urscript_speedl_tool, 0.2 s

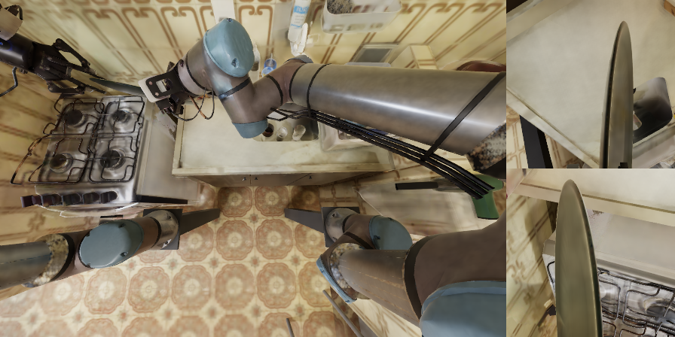R -262 366 314, -76 60 23, -1 34 -94, 6. L -452 356 344, 74 67 -4, 37 -35 86, 29. Camera 857, 1 97 24, 100 -1 0

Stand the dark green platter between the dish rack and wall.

speedl(in_tool([0.000, 0.000, 0.000, 0.00, 0.00, 0.00]), a=5) # right
rq_move(254) # right
speedl(in_tool([0.002, 0.002, -0.072, 0.00, 0.00, 0.00]), a=5) # left
rq_move(110) # left
